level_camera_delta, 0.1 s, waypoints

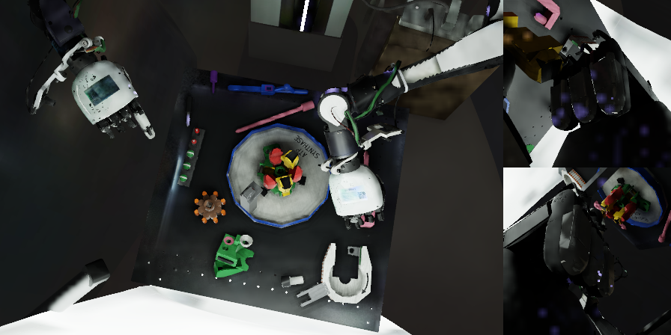R -216 974 363, 44 89 6, -47 17 86, 91, tips 13 132 73, 16 14 81, 16 74 8, 35 72 0, 52 73 -14. L 212 1116 232, -15 99 -4, 35 1 -94, 26, tips 33 -94 68, 30 -41 70, 21 -72 11, 36 -69 -3, 50 -67 -14. Camera 1182, 0 97 25, 100 0 0

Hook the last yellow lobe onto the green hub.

R499500499500499500504t500498500i500500500 L498490492497502501474t500500500
